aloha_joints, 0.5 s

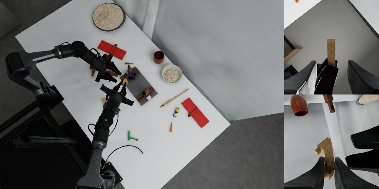R joints 44 86 -62 -69 11 -89, 358 -9 296, 77 50 -39, -39 86 32, 13. L joints -9 95 -66 -87 60 -28, 362 45 290, 31 -93 -21, 76 11 63, 39. Camera 259 -277 1132, 16 20 -97, 77 -64 0
[-0.165, 1.663, -1.159, -1.524, 1.043, -0.494, 0.39, 0.768, 1.492, -1.085, -1.200, 0.194, -1.550, 0.13]

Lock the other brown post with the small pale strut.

[-0.225, 1.710, -1.179, -1.577, 0.983, -0.459, 0.39, 0.768, 1.492, -1.085, -1.200, 0.194, -1.550, 0.00]
